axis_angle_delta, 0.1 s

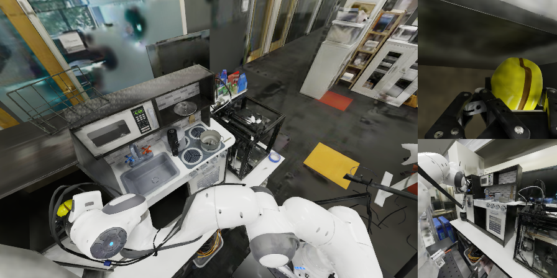R 699 669 401, 81 38 -45, -42 91 1, 57. Camera 222 411 987, 52 -43 -74, -64 -77 -1

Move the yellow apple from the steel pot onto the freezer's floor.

position: -0.1 -0.1 -0.8; rotation: 0.04 0.95 0.30 0.2; gripper: 1.7
